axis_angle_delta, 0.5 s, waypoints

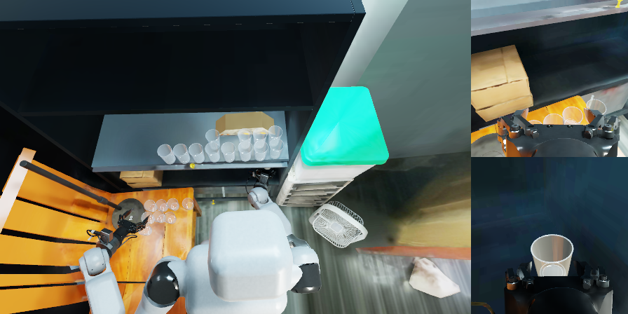R 592 -224 55, 81 -31 -50, -36 -93 0, 68. L 297 440 250, 74 -33 -58, -39 -92 1, 88. Camera -3 -12 1447, 43 -1 -90, -6 -100 -1

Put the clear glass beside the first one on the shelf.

right position: -0.6 0.2 0.4; rotation: -0.93 -0.35 0.14 0.2; gripper: 6.9
